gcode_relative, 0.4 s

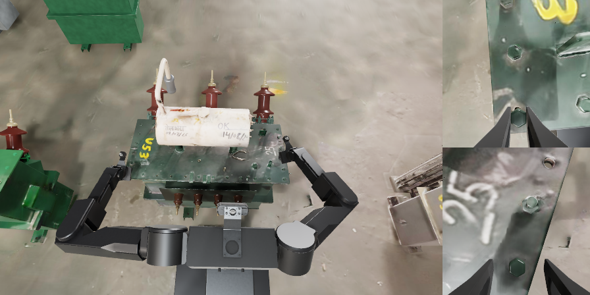R 535 -322 -5, 36 17 -92, 34 -94 -4, 50. L 396 522 32, 43 -2 -90, -8 -100 -2, 15. Camera -93 44 1251, 47 -1 -88, 2 -100 2

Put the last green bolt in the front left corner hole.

T1 G91 G1 X-0.1 Y0.0 Z-0.2 A0.0 B0.0 C-0.1 S49.8
T2 G91 G1 X-1.5 Y0.3 Z-4.5 A0.0 B0.0 C0.0 S0.0
